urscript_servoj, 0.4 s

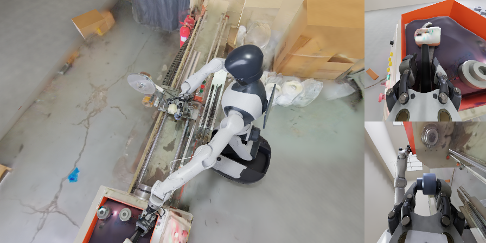R joints -166 96 130 -61 120 -32 45, 404 236 376, -17 98 -10, 1 -10 -99, 46. L joints 147 13 -120 -23 -39 26 -11, 231 1030 514, 6 95 -30, 100 -6 -2, 36. Camera 78 818 1655, 19 -39 -90, -90 -44 0
servoj([-2.8935, 1.6836, 2.2662, -1.0629, 2.0969, -0.5655, 0.7816]) # right
rq_move(158) # right
servoj([2.5591, 0.2237, -2.0895, -0.4053, -0.6794, 0.4504, -0.1835]) # left
rq_move(179) # left

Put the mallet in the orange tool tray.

servoj([-2.8931, 1.6853, 2.2737, -1.0576, 2.0993, -0.5707, 0.7835]) # right
rq_move(255) # right
servoj([2.5785, 0.2295, -2.0911, -0.3889, -0.6932, 0.4445, -0.1897]) # left
rq_move(178) # left
